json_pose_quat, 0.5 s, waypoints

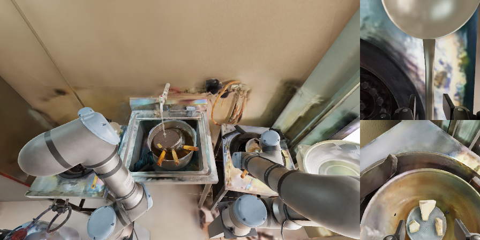R 345 -575 92, 29 -41 -87, -82 -57 0, 65. L 486 459 51, 0 0 -100, -11 -99 0, 38. Camera -112 -6 951, 65 -4 -76, -7 -100 -1
{"right": {"position": [0.345, -0.575, 0.092], "rotation": [0.119, 0.857, -0.447, 0.230], "gripper": 0.065}, "left": {"position": [0.486, 0.459, 0.051], "rotation": [0.001, -0.998, 0.057, 0.001], "gripper": 0.038}}

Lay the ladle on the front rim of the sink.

{"right": {"position": [0.345, -0.576, 0.092], "gripper": 0.066}, "left": {"position": [0.485, 0.458, 0.029], "gripper": 0.000}}
